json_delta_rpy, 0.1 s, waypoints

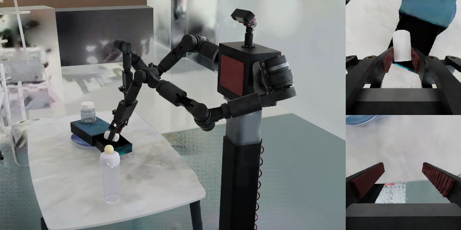R 442 -435 115, 0 0 -100, 1 -100 0, 86. L 613 -36 121, 29 -37 -88, -78 -63 1, 37. Camera 932 1678 859, -32 -88 -34, -94 34 0

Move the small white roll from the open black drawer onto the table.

{"right": {"position": {"x": 0.0, "y": 0.1, "z": -0.1}}, "left": {"position": {"x": -37.6, "y": 13.6, "z": 40.0}, "rotation": {"roll": 0.0, "pitch": -0.1, "yaw": 0.2}, "grip": 0.00}}
